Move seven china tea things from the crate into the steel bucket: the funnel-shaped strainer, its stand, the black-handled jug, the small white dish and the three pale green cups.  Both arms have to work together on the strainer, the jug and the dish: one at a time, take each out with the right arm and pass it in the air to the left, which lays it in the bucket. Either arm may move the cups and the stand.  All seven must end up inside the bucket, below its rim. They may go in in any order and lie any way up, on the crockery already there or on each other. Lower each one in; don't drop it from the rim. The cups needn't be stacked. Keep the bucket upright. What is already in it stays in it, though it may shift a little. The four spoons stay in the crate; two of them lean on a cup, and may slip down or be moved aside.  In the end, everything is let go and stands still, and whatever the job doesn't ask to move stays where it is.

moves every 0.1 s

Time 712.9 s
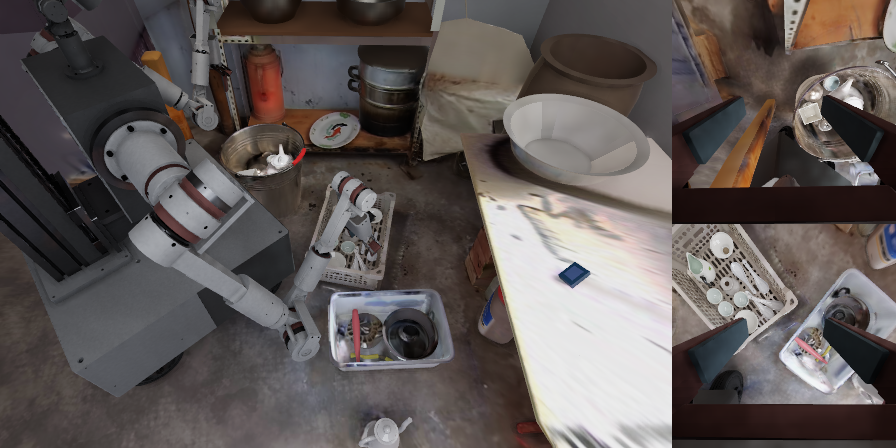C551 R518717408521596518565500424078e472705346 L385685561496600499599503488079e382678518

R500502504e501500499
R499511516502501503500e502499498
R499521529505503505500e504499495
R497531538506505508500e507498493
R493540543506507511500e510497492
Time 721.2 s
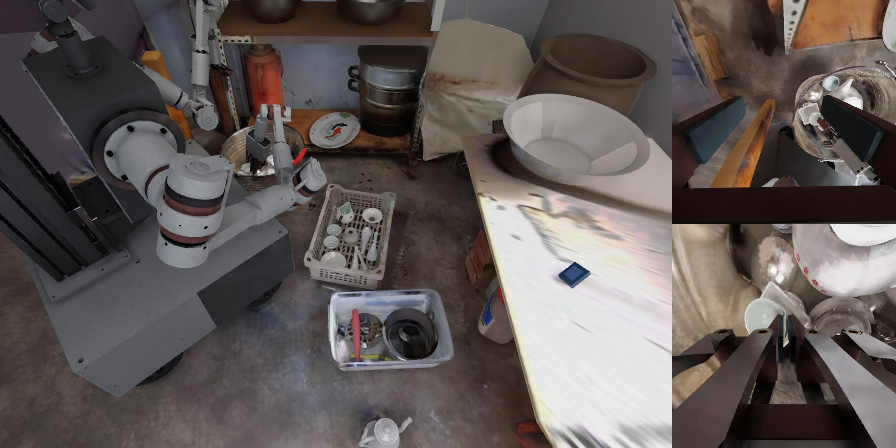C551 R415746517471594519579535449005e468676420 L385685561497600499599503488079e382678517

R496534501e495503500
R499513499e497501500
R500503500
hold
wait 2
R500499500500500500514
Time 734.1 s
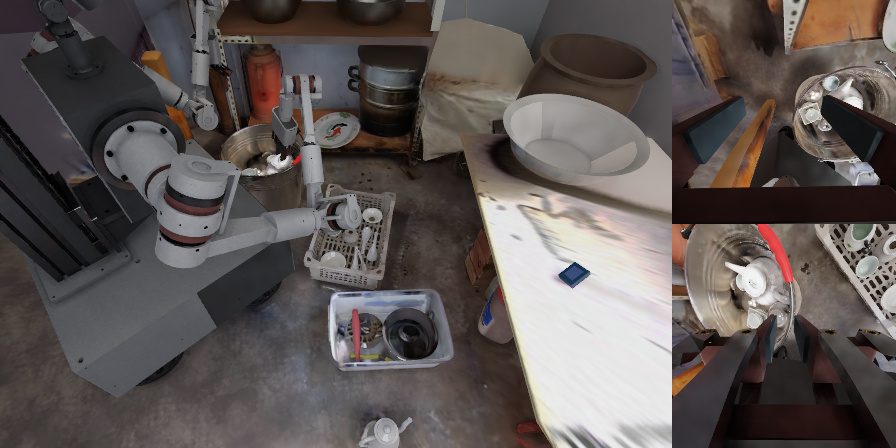C551 R451700489480594528554534423020e489680402 L385685561497600499599503488079e382678517

R501498499
hold
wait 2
R506507501500501501500e501504494
R520528504501503504500e500516478
R539557503502506505500e498529458
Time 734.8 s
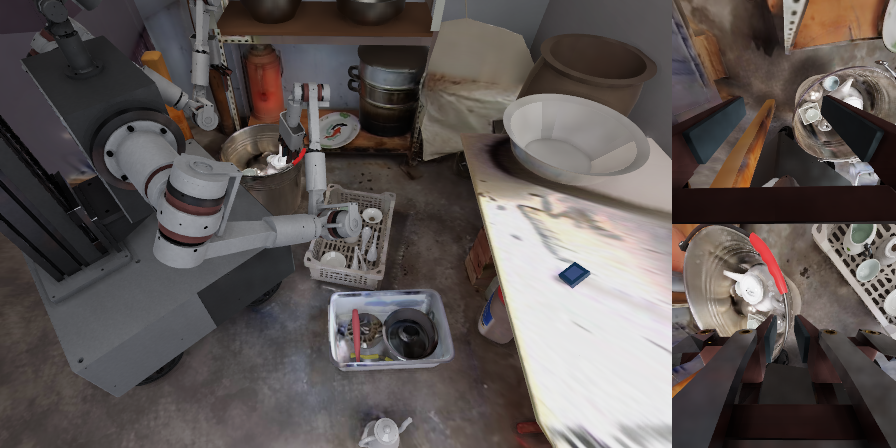C551 R458708491479593531551538423020e489684395 L385685561497600499599503488079e382678517

R556584493501510505500e495536442
R568605475500512503500e492537430
R571612457498511499500e489532427
R565606442496509496500e487524433
R552588440496507496500e488516443
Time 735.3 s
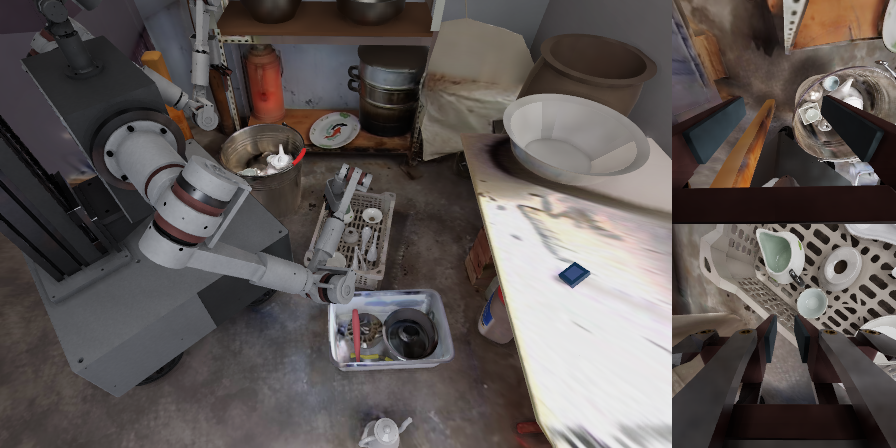C551 R493761473486593534537537414020e485699364 L385685561497600499599503488079e382678517

R530554457496504497500e492508465
R511521480e497503487
R501503496
hold
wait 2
R500506502
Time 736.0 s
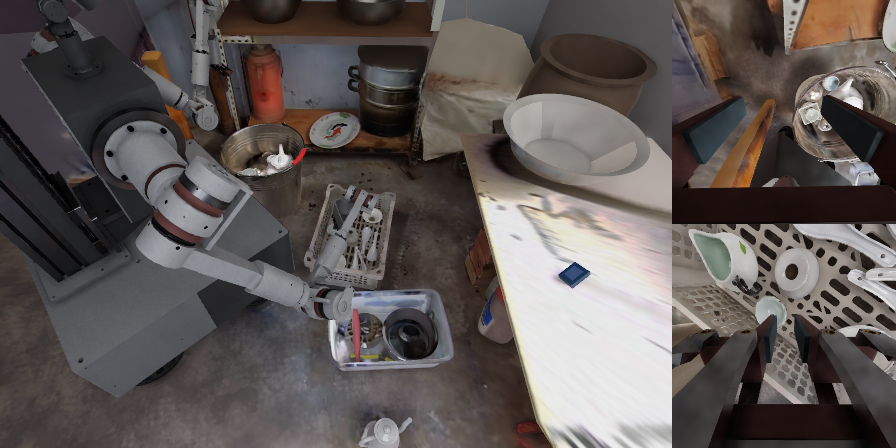C551 R498770465489594532535534413020e483701356 L385685561497600499599503488079e382678517

R499511504
R499509503
R499509503500499501500
R499512504
R499508503
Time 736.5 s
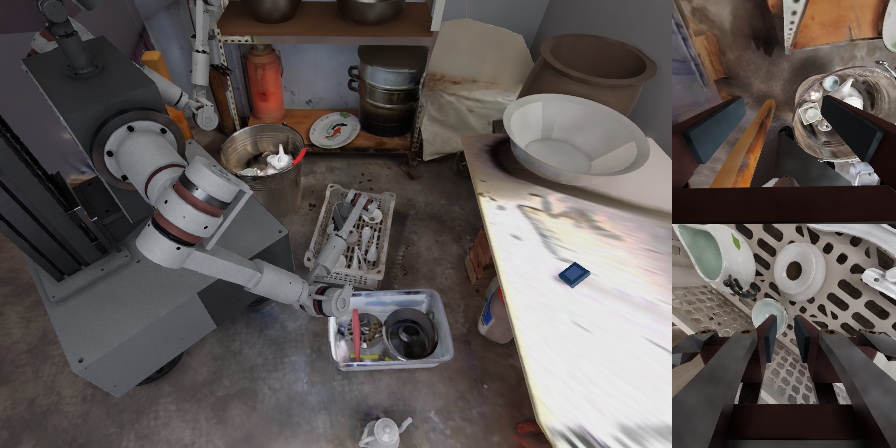C551 R498776467488594532536534413020e482702357 L385685561497600499599503488079e382678517

R498508503
R498511504
R498512504
R498513504
R498507502500500500480
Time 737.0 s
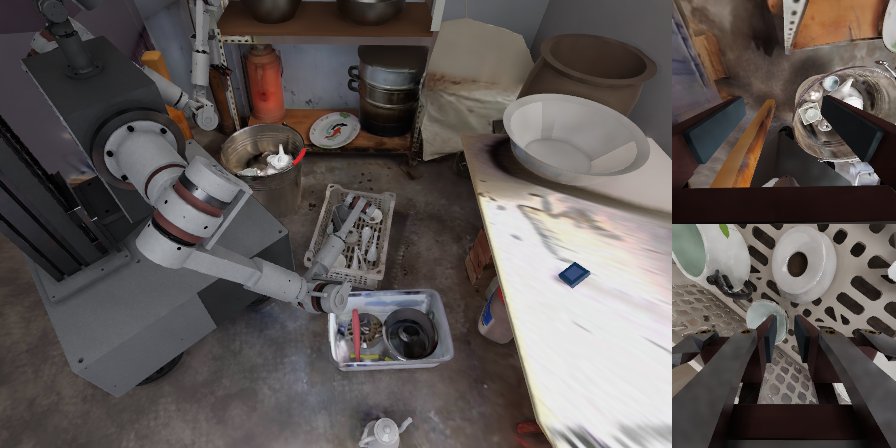C551 R498781469488594532536534413015e481702359 L385685561497600499599503488079e382678517

R499501500500500500480
R500500500500500500490
hold
hold
hold
R501487500
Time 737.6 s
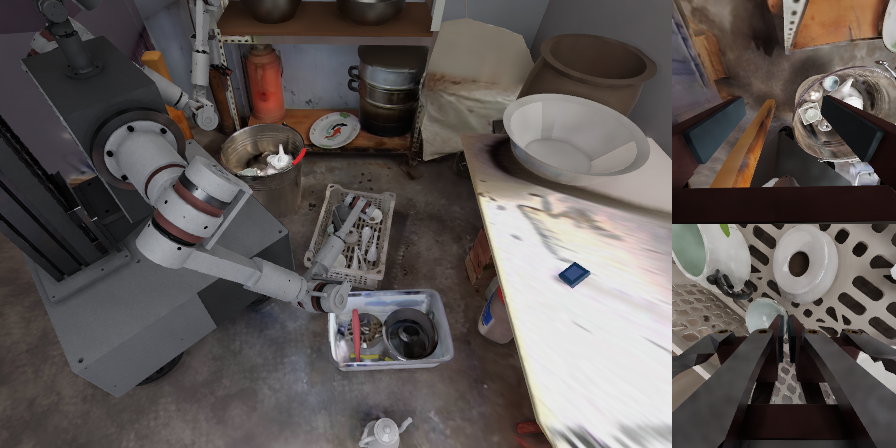C551 R497781468487594531536534413004e481702360 L385685561497600499599503488079e382678517

R503473499
R504460500
R505452500
R500448504501497499496
R493449508501495499496
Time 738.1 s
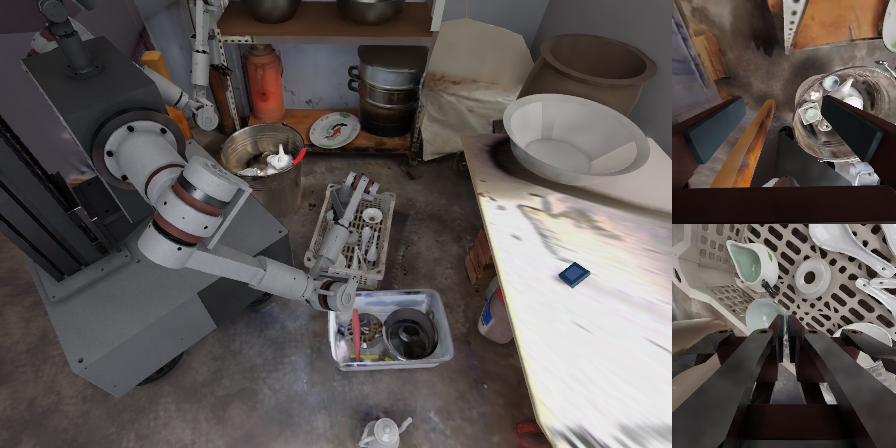C551 R497758469487594531538534414004e486699361 L385685561497600499599503488079e382678517

R483453513501492500496
R476457516501490500496
R473458517501490500496
R471460517500489500496
R471460518500488500496
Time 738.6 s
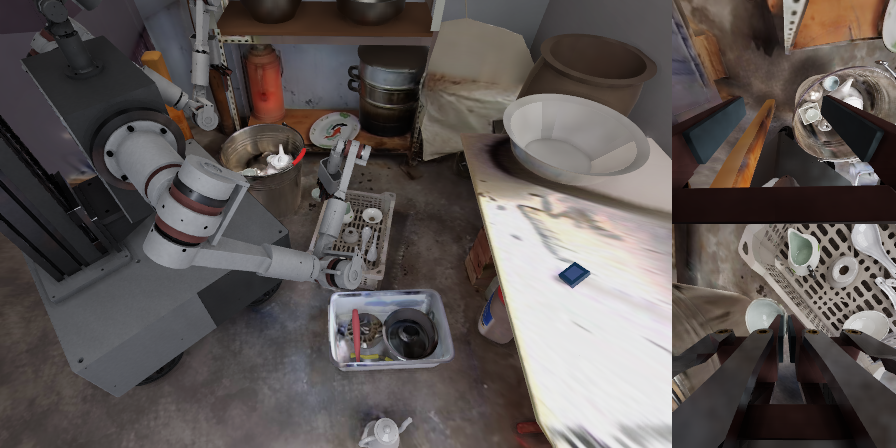C551 R483735476481594528553534422004e490694375 L385685561497600499599503488079e382678517

R470458519501488499496
R471459517501489499496
R471459518501489500496
R471459518500489500496
R470458518500488500496
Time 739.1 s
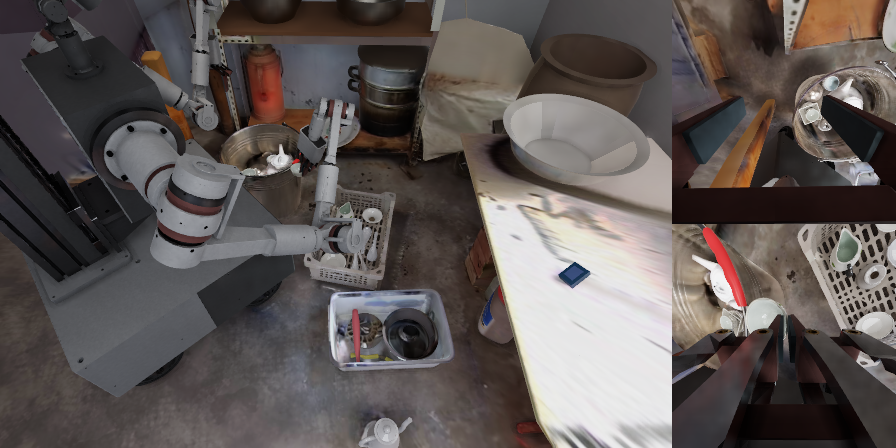C551 R467713485475594524569534436004e490685393 L385685561497600499599503488079e382678517

R471460517501489500496
R471460518501489500496
R475466515500490500496
R481473512500493500496e486486527
R489485506501496499496e488495515
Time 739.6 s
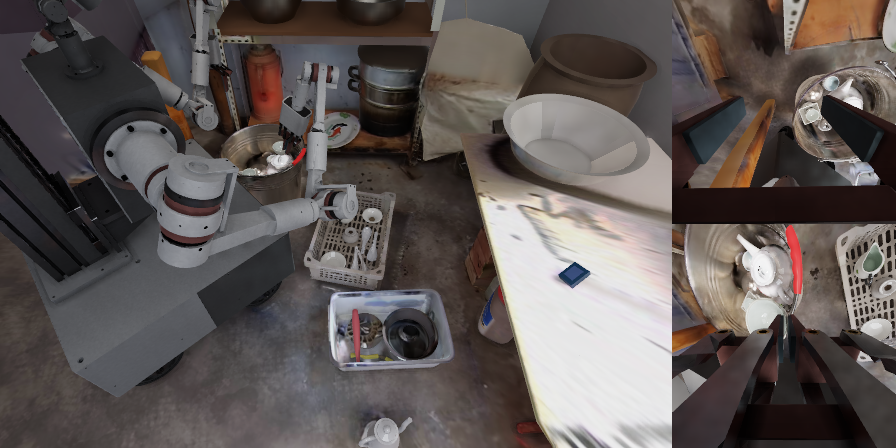C551 R454696493472594519579534449004e487675410 L385685561497600499599503488079e382678517

R495496502
hold
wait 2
R495505505e498501501
R480519515499500502496e491502505
R463537526498499503496e484504508
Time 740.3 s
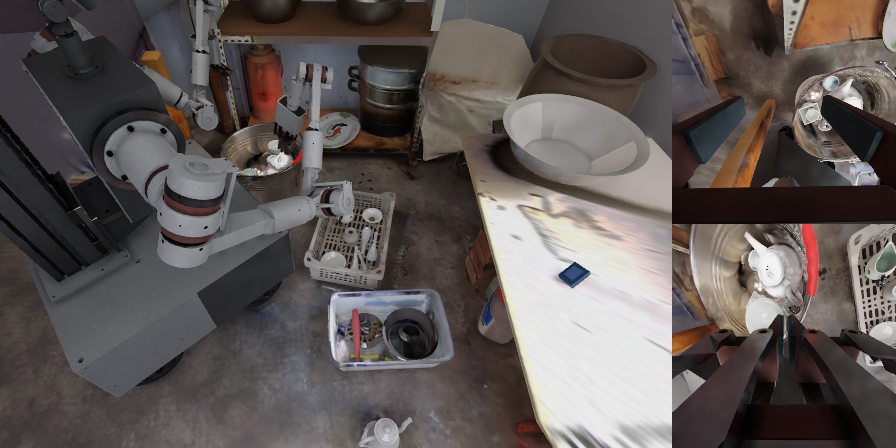C551 R448701498470594519579535449004e483675412 L385685561497600499599503488079e382678517

R447553533498498502497e477505511
R441564533e473505512
R442570530e471505512
R448568525500500499497e472504511
R459560519500501498497e475502509
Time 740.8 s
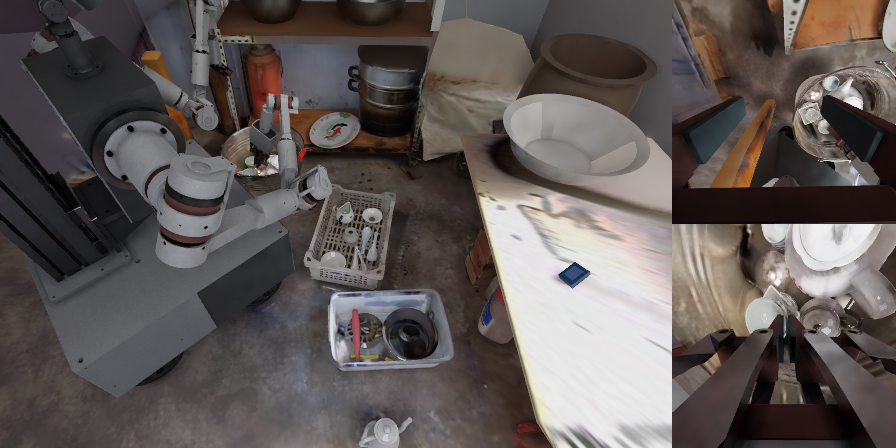C551 R420735515470593519579536450004e470677418 L385685561497600499599503488079e382678517

R471547512500501497497e480501508
R485529506e488501504
R494511501e496501501
R499502500
hold
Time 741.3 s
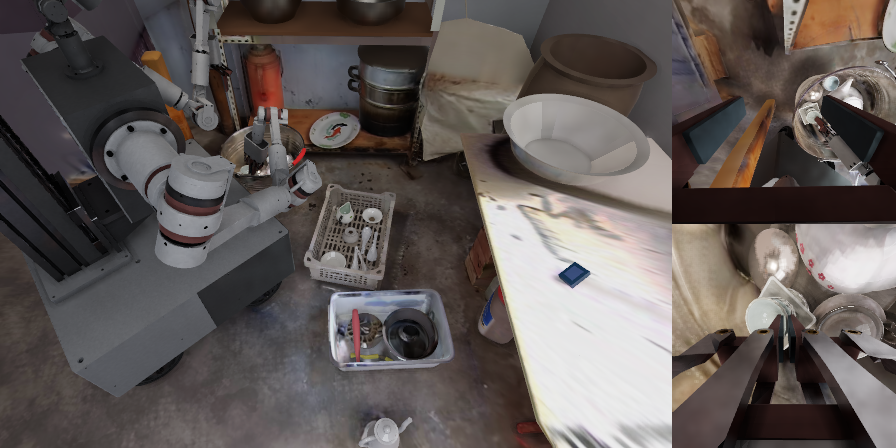C551 R414746517472594518579534448004e465678420 L385685561497600499599503488079e382678517

hold
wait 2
R500500500501500499514
R500500500501500499514
R500500499500500500510
hold
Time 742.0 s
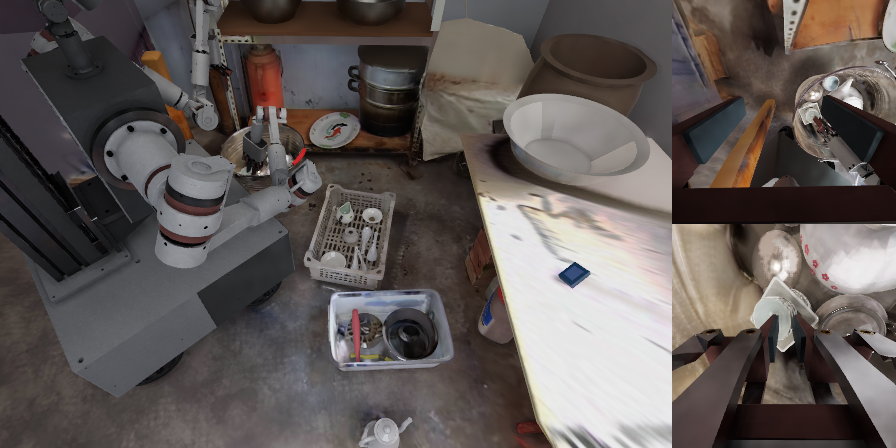C551 R413745518472594519579534449016e465678420 L385685561497600499599503488079e382678517

hold
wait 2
R503488498
R506476497
R512465494
R517457490501499498500e508499497
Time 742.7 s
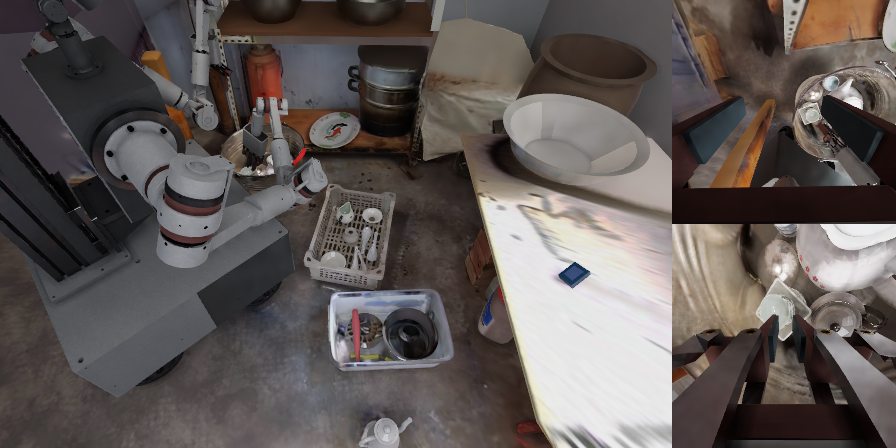C551 R417734515473594519580533449016e470676419 L385685561497600499599503488079e382678517

R523459486502498495509e510502494
R526463482503498495509
R531468480504497492513
R536473477503497491509
R535473477504496491513
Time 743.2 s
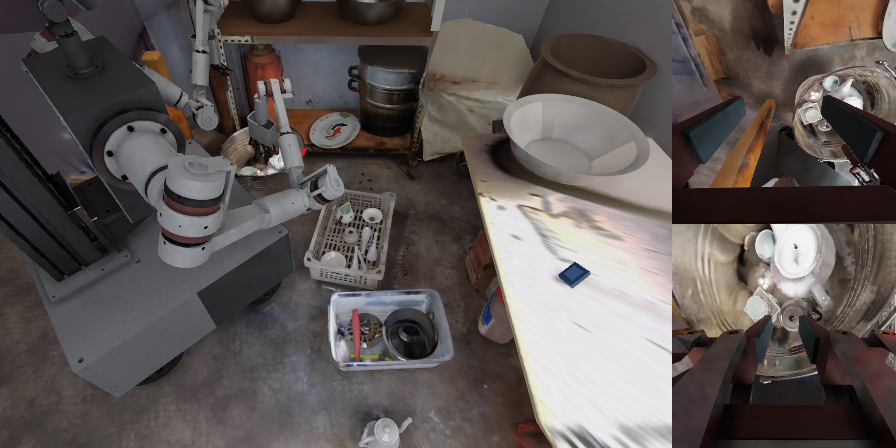C551 R432716504485596523586524456032e480675415 L385685561497600499599503488079e382678517

R536474476504496490509e517502487
R535473476504496490513e513503487
R533473476503496491510
R534473477504496491514
R535474477504497491509e515500487
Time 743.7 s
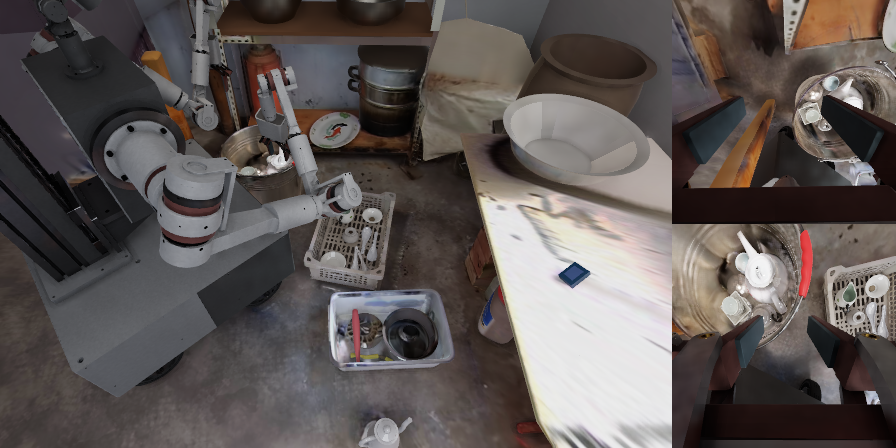C551 R451702490500596528593510464052e491673409 L385685561497600499599503488079e382678517

R530479481503497493510e507504490
R521483485502498495506
R510491492501499497500
R502498499
hold
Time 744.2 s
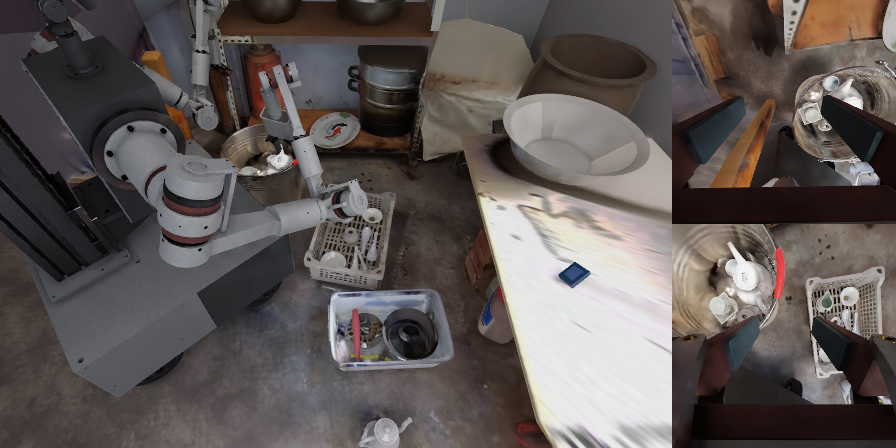C551 R459696485506595531594505466059e494674405 L385685561497600499599503488079e382678517

hold
R503504501e501503496
R511517506501500502500e502511486
R522535510502500504500e503520473
R534553509502500504500e503527461
R545568503501501503500e501530452
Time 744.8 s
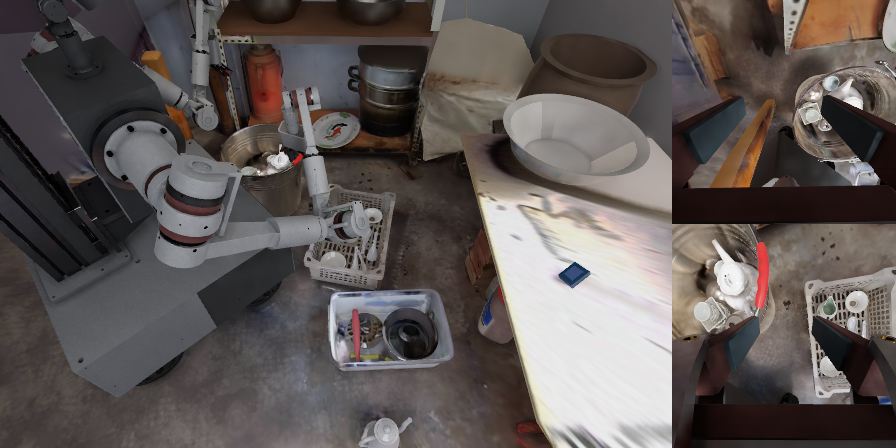C551 R470713490501594534594510468059e494682392 L385685561497600499599503488079e382678517

R556581492501502501500e499531444
R560588481501501498500e496529440
R561589468499500496500e494524440
R557584459498500495500e493519444
R550573456498500494500e493514451
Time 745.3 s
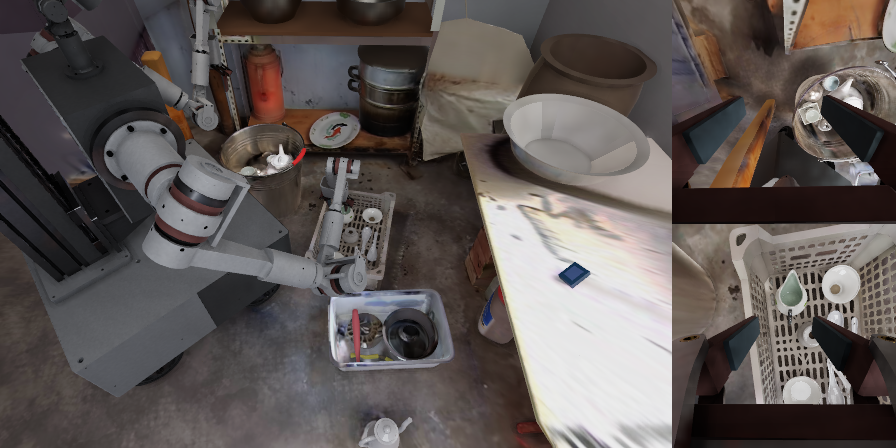C551 R501757477508593535595504469059e492695364 L385685561497600499599503488079e382678517

R536557458497500495500e494509462
R522534471498500497500e496505477
R508513487e499502491
R501503497
hold
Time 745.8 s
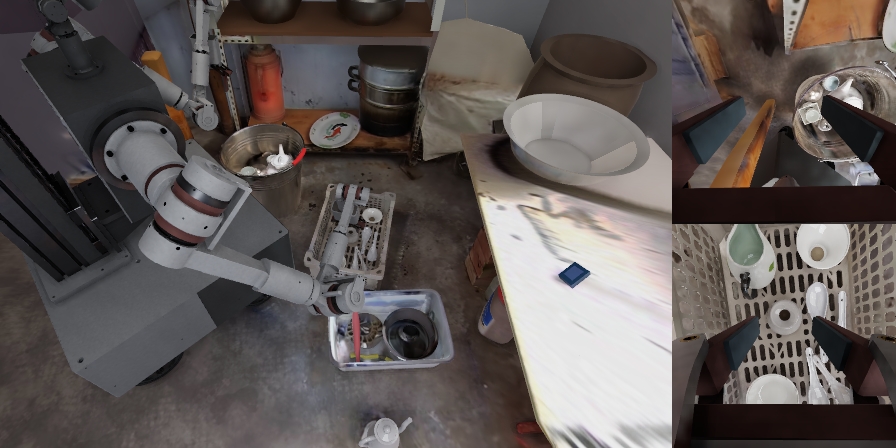C551 R510770467511594533595499469059e491697354 L385685561497600499599503488079e382678517

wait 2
R501506502
R501511504
R500509503499499500500
R500509503
R501511505
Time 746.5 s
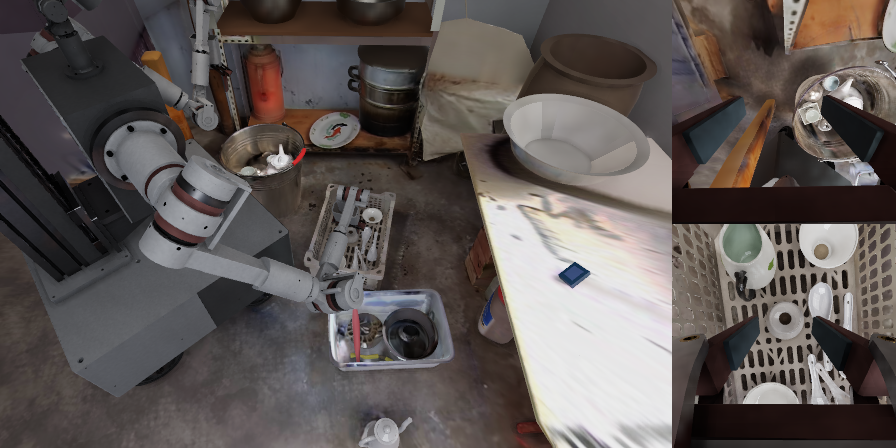C551 R510773469511594533595499469059e490698355 L385685561497600499599503488079e382678517

R500508503
R500509503
R501512504
R500507502
R500507503
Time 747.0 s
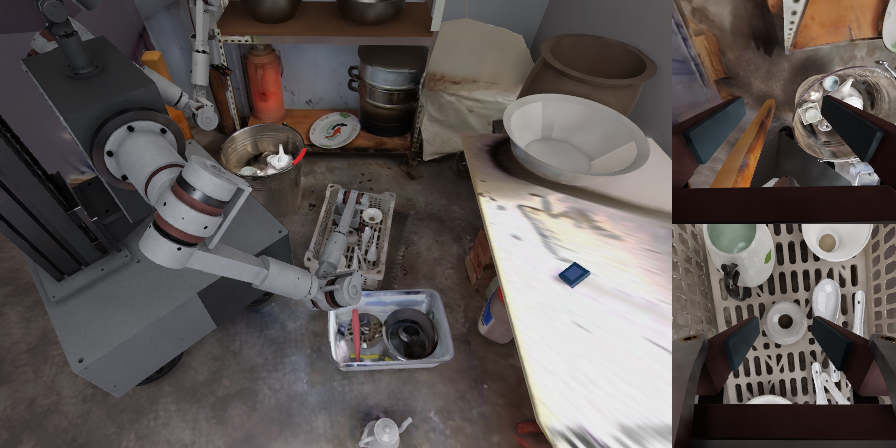C551 R511779470511594532595499469059e489698357 L385685561497600499599503488079e382678517

R501511504
R500507502500500500460
R500502500500500500460
R500500500500500500460
R500500500500500500460
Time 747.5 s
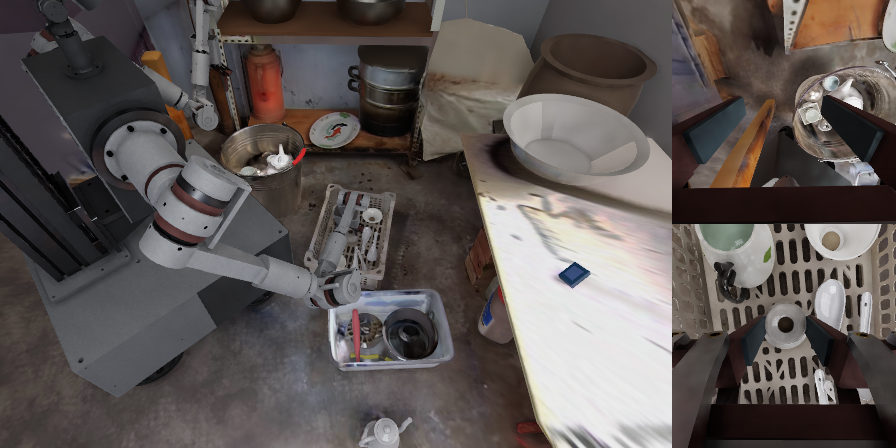C551 R511781472511594533595499469044e489698359 L385685561497600499599503488079e382678517

R500500500500500500460
R500500500500500500460
R500486500
R500472500
R501458501
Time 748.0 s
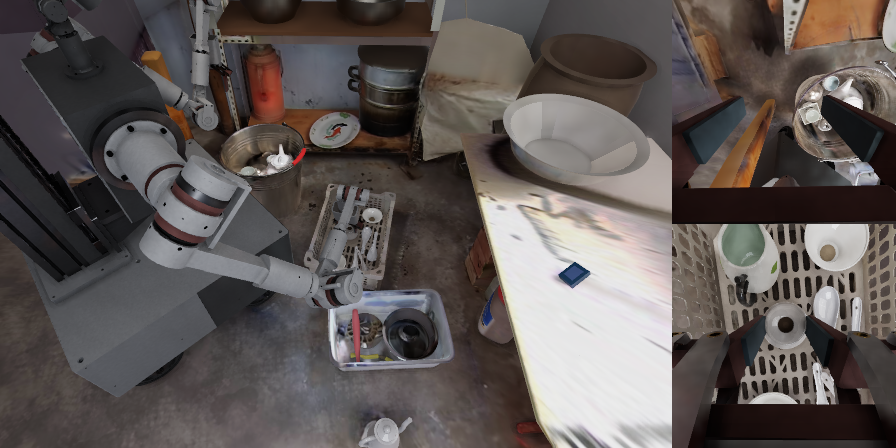C551 R510773471511594532595500470044e490697359 L385685561497600499599503488079e382678517

R501449501
R497448504500498499490
R493448506500497499490
R481451511501493500490
R472456515501490500490
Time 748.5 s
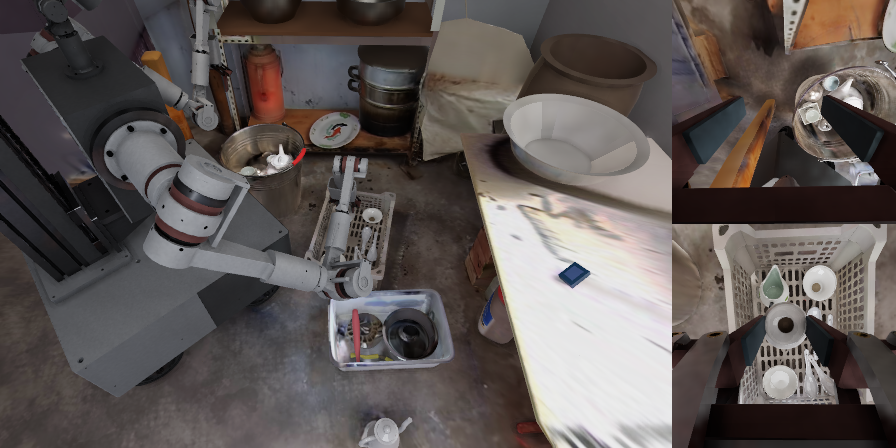C551 R505747474509594532597499477044e496693363 L385685561497600499599503488079e382678517

R467462515500488500490
R463464518501487500490
R463465518501487500490
R463465518501487500490
R463464518501487500490
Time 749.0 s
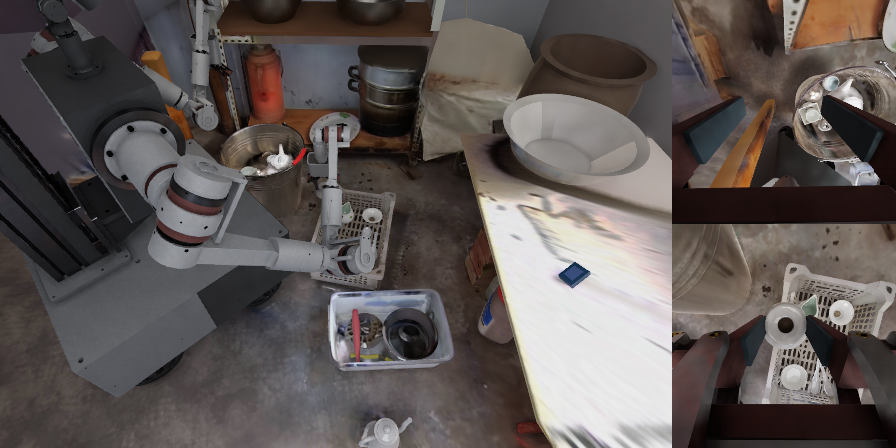C551 R485728482500594534600500501044e497688377 L385685561497600499599503488079e382678517

R462464518500487500490
R462465518500487499490
R462464518501487500490
R462464517501487500490
R462465517501487500490e484487538
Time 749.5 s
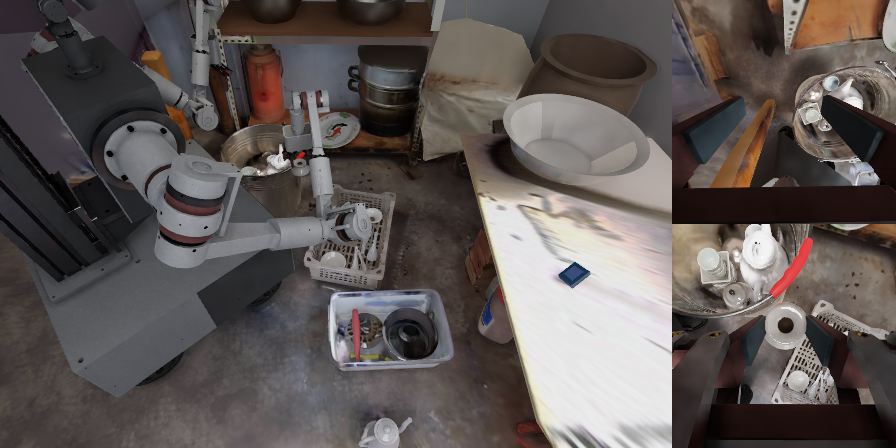C551 R464709491492594533597499526044e495680396 L385685561497600499599503488079e382678517

R460464518500487500490e479487539
R460464518500487500490
R461464517501487500490
R461464517501487500490
R468470514500489500490e476485530
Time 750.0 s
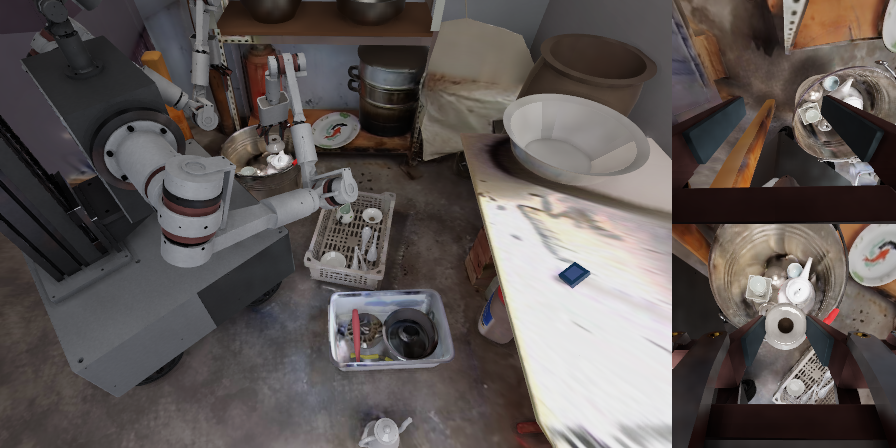C551 R444691500485594530588499548044e487670415 L385685561497600499599503488079e382678517

R475477511500492500490e476490524
R484487506500495501490
R496496502
hold
hold
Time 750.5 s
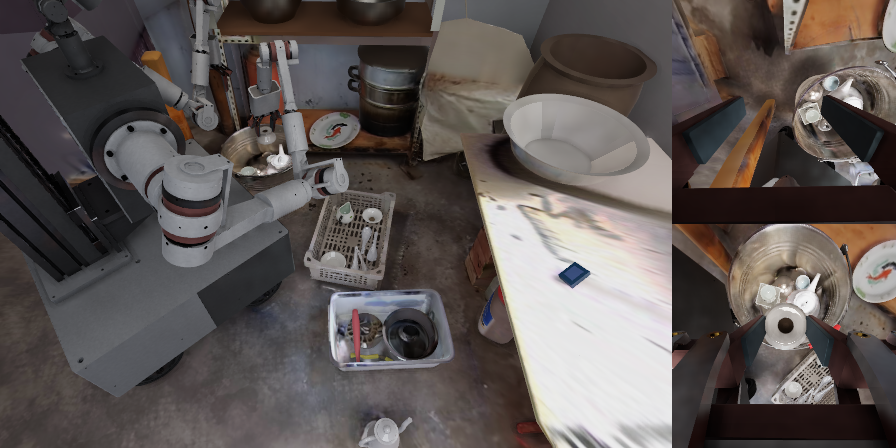C551 R438686502482594529584499554044e481668421 L385685561497600499599503488079e382678517

hold
R495507504e498502499
R481525514e493505500
R466546523499500501490e487508501
R457566526498499502490e482511502
R454578527e480512502
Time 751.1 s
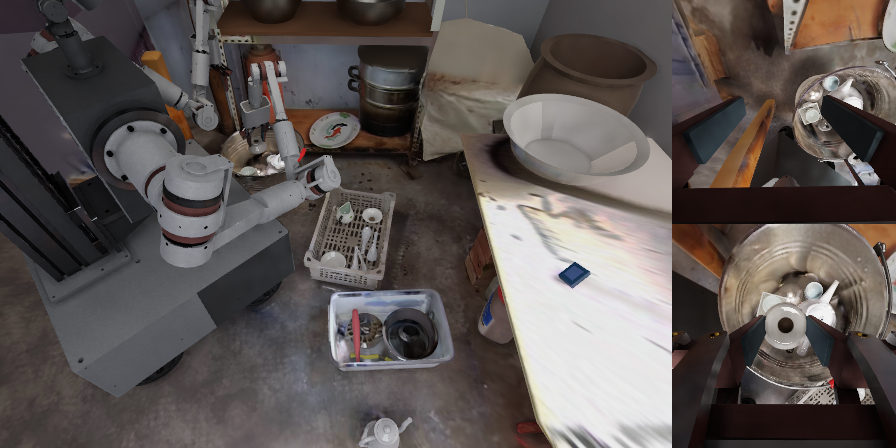C551 R424708513480594529584501554044e476671421 L385685561497600499599503488079e382678517

R458581522499500499490e479510502
R466575516500501498490e481509502
R476560511501501498490e485507501
R487536505e491504500
R496514500e496502500
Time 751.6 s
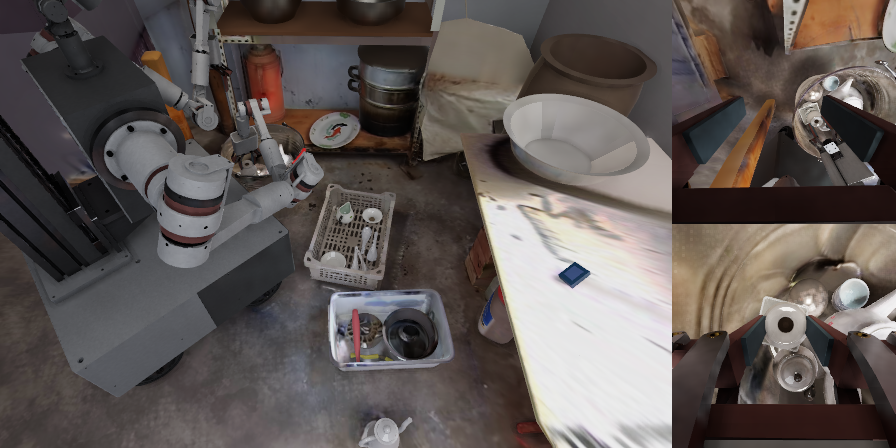C551 R410738520483594530585499553044e468675421 L385685561497600499599503488079e382678517

R500503500
hold
hold
hold
R499500500500500500514
R500500500500500500513
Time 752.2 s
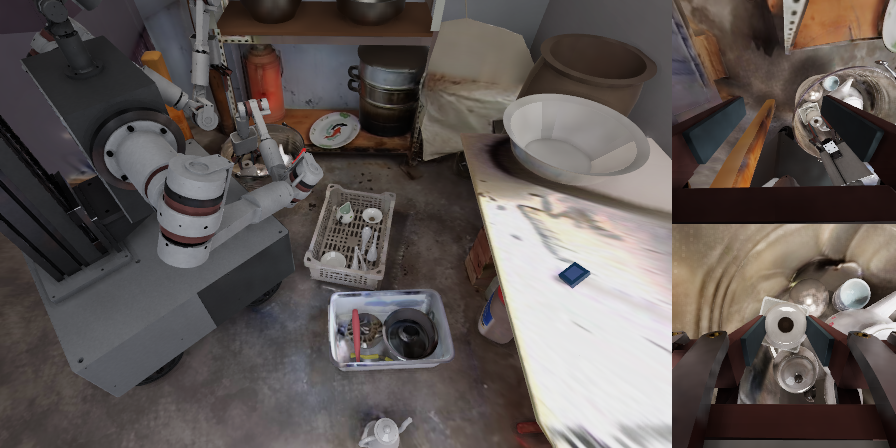C551 R410738520483594530585499553049e467675421 L385685561497600499599503488079e382678517

R500500500500500500511
hold
hold
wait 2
R503486496
R507472492
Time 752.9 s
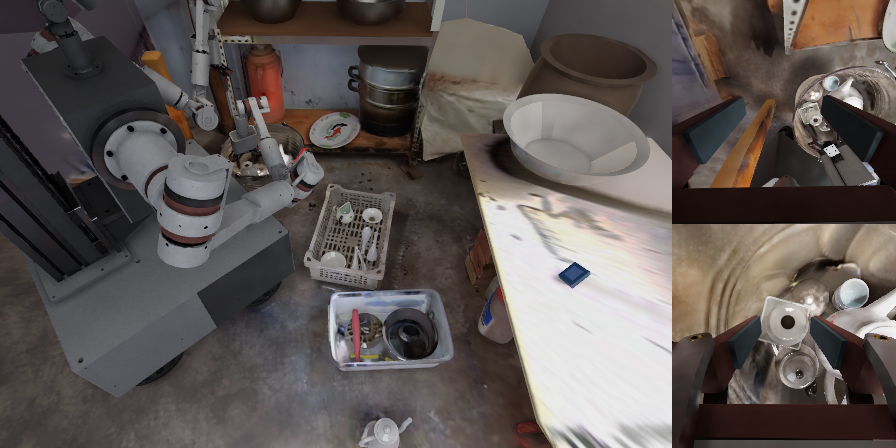C551 R410735519482594529585500553055e469674421 L385685561497600499599503488079e382678517

R514464487498501501496e504502496
R523461482496503502500e503505494
R528464479495504503490
R532469477494504503493
R536471476493505503489
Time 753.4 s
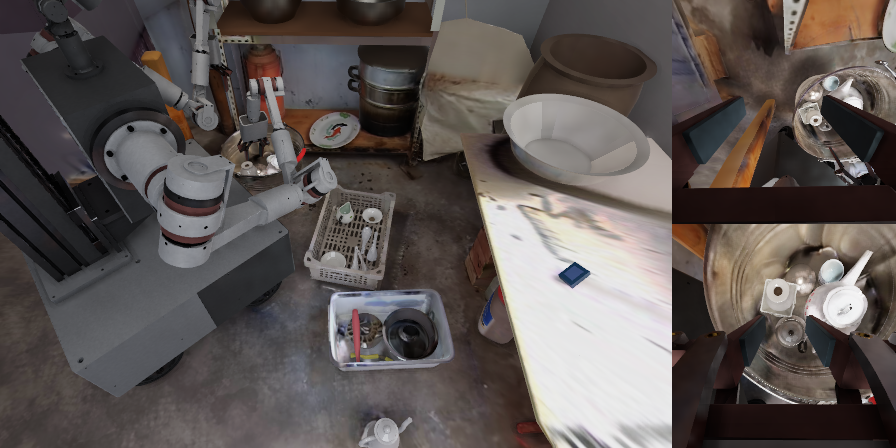C551 R424716507480596521588508547044e476673419 L385685561497600499599503488079e382678517

R537472477493505503493e514497495
R537473476493505503489e512498495
R534473476493505504492
R536473476492505503489
R536472477493505503493
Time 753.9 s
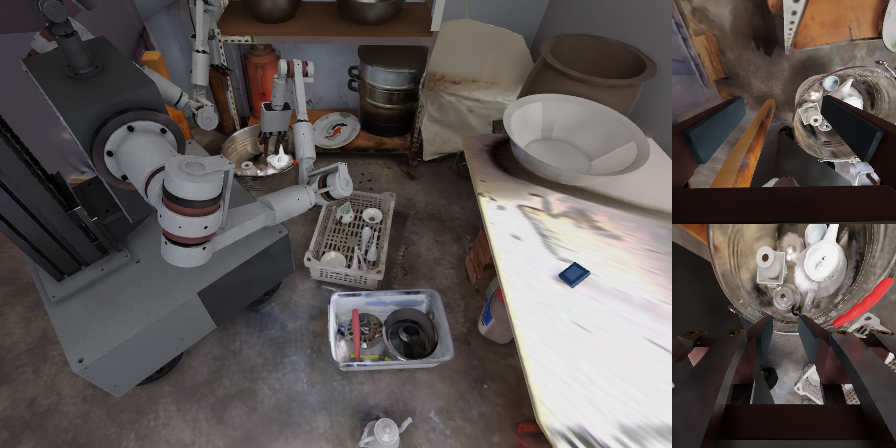C551 R443701493475597509591520537028e484670417 L385685561497600499599503488079e382678517

R530477481495504503492e509496497
R524483485496504502495e503498499
R511491492498502501500
R502497499
hold
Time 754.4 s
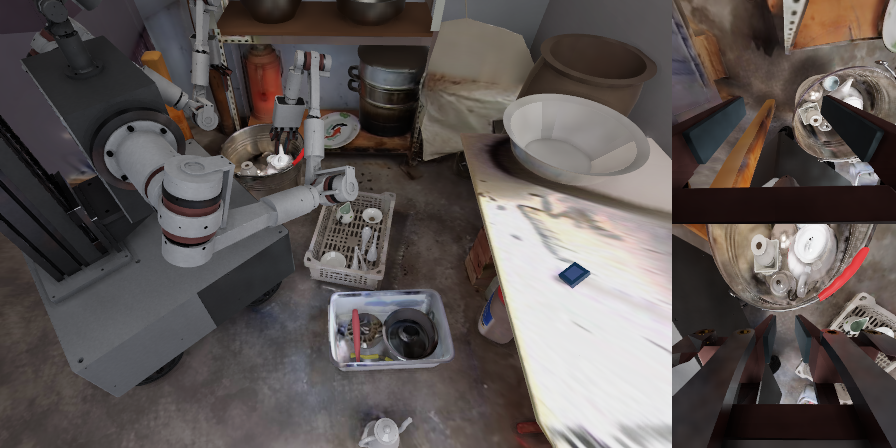C551 R451695488473596505592524532022e488669414 L385685561497600499599503488079e382678517

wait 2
R508510499499500501500e504503495
R528537494498501503500e513513479
R553570482496503504500e523524458
R572599464494504504500e528530440
R584616442493505503500e528530427
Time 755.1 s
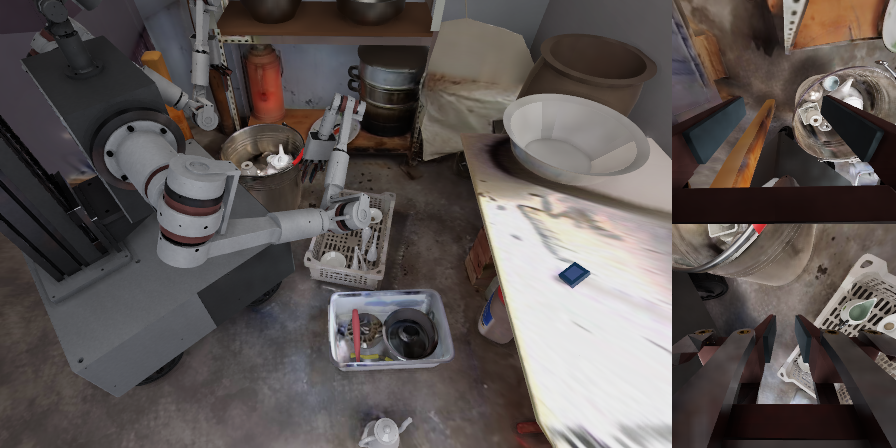C551 R476728478468595501591530529022e497678396 L385685561497600499599503488079e382678517

R586619420493506502500e524527421
R579609406492505501500e518521423
R563586411493505500500e512513437
R537550439495503499500e506506459
R514519473e502502484
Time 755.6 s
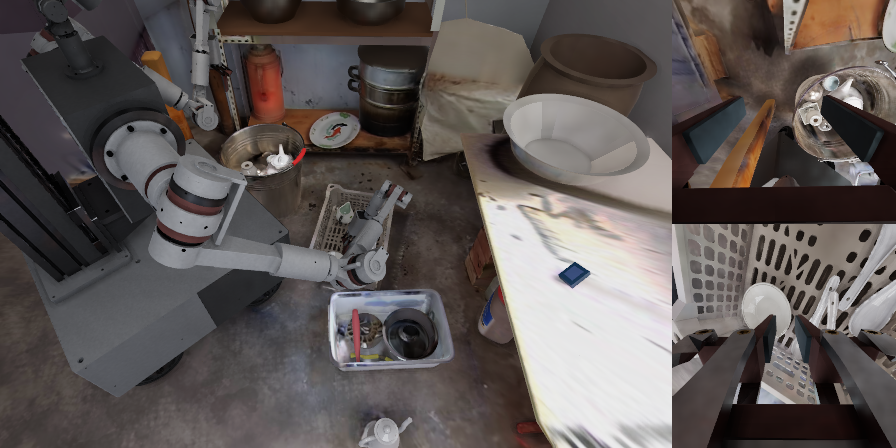C551 R508772440467594492592534520022e504686365 L385685561497600499599503488079e382678517

R502503495
hold
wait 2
L503500501500502500500e501499500
L512499504500507500500e503496501
L524497507499514499500e505493503
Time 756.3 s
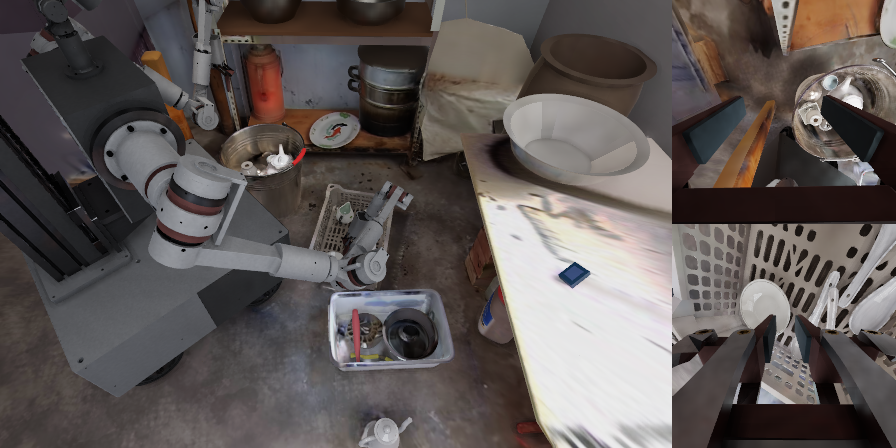C551 R508772439467594492592533520022e504686364 L389685562497600499598503481079e383677518

L535496508499520499500e508489505
L545496507498526499500e510486504
L554496503497530498500e512483505
L561496498496533497500e513481506
L565497491494535498500e515478506
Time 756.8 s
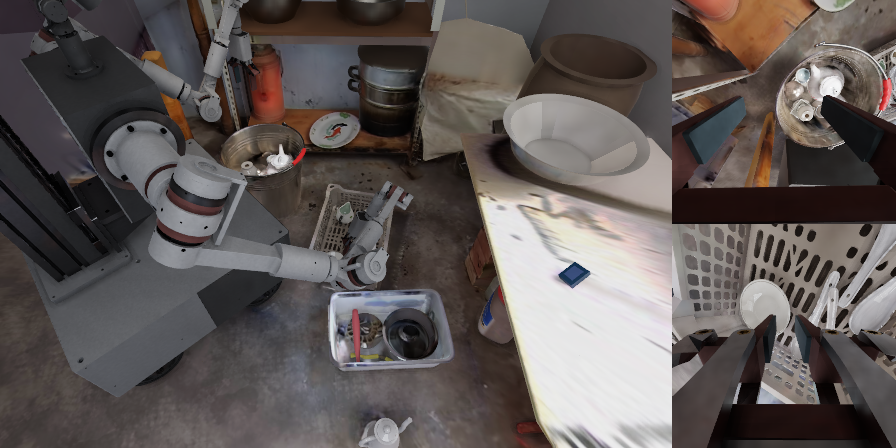C551 R508772439467594492592533520022e504686364 L417683563499600494573496431079e389669521

L567498482492536498500e515475506
L566498473491537496500e515474506
L560499466489535496500e514474505
L554500458487534497500e514473504
L546499454486531496500e513473504
